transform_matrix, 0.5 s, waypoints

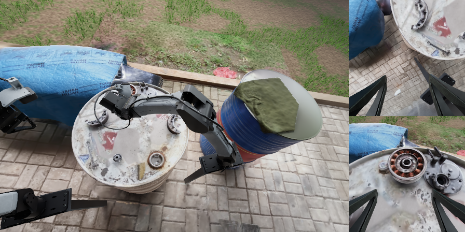R 381 18 65, 76 0 -65, -1 -100 -1, 98. L 260 344 211, 16 -18 -97, -76 -65 -1, 75. Camera -84 -29 716, 45 -23 -86, -25 -96 12
right matrix: 0.654 -0.011 0.757 0.381 -0.011 -1.000 -0.004 0.018 0.757 -0.006 -0.654 0.065; gripper: 0.098
left matrix: 0.633 -0.757 0.160 0.260 -0.737 -0.653 -0.176 0.344 0.238 -0.006 -0.971 0.211; gripper: 0.075

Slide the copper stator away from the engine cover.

right matrix: 0.625 -0.070 0.777 0.400 -0.036 -0.997 -0.062 0.017 0.780 0.011 -0.626 0.058
left matrix: 0.626 -0.766 0.148 0.260 -0.740 -0.643 -0.197 0.341 0.246 0.014 -0.969 0.212
